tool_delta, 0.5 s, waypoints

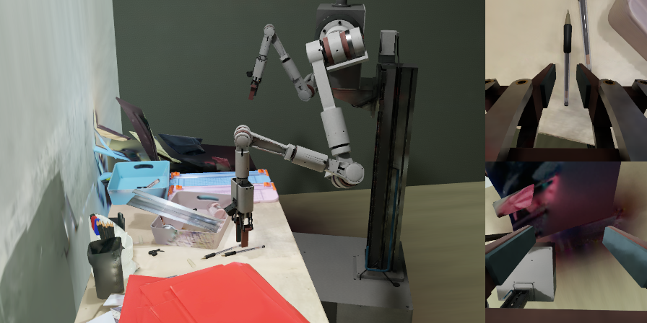R 44 630 2603, -24 97 4, 18 0 98, 78. L -2 812 1530, 0 100 0, -42 0 91, 27. Base. Camera 857, 0 34 94, 100 0 0

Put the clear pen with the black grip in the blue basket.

R500500500 L507500528500500501494 B500500500
